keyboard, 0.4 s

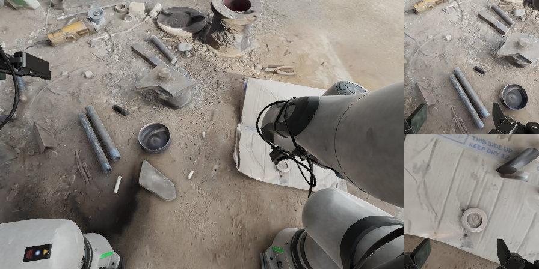R 313 669 284, 1 100 0, 99 -1 15, 89. L -362 360 340, -2 87 49, 100 1 2, 89. Camera 759, 3 87 49, 100 -4 0

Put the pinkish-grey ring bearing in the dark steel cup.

R> d11 s3 e1
